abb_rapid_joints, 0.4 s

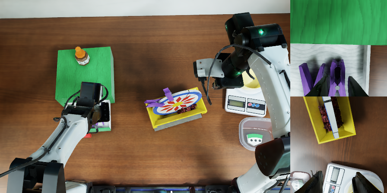R joints 8 104 105 -89 -9 -83, 333 -175 217, 2 17 -99, 100 2 3, 30. L joints -8 83 40 -26 -4 -10, 295 222 48, 35 2 -94, 7 -100 1, 24. Camera 28 40 906, 35 1 -94, -1 -100 -1
T_ROB_R: MoveAbsJ [7.9,103.8,104.9,-88.9,-9.2,-83.1], vmax, fine, tool0;
T_ROB_R: g_MoveTo 29.8;
T_ROB_L: MoveAbsJ [-7.9,83.3,40.4,-26.1,-4.2,-9.6], vmax, fine, tool0;
T_ROB_L: g_MoveTo 24.4;

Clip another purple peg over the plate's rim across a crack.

T_ROB_R: g_MoveTo 29.7;
T_ROB_L: MoveAbsJ [-7.7,86.6,40.4,-25.0,-3.8,-9.0], vmax, fine, tool0;
T_ROB_L: g_MoveTo 24.3;
